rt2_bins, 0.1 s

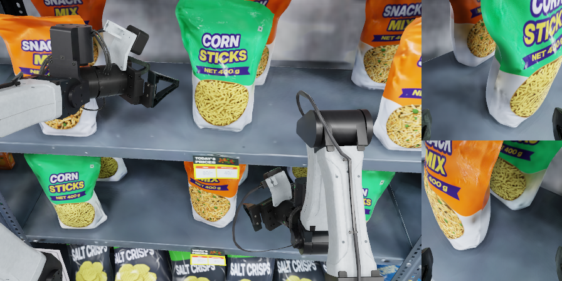R 372 -141 -202, 74 51 -45, 58 -81 4, 98. L 394 103 146, 67 -68 -28, -69 -72 8, 98. Camera -246 -51 551, 74 5 -67, 7 -100 0

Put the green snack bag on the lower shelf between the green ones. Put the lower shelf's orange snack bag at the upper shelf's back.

0 132 131 127 130 126 128 0 130 127 128 128 127 125 0
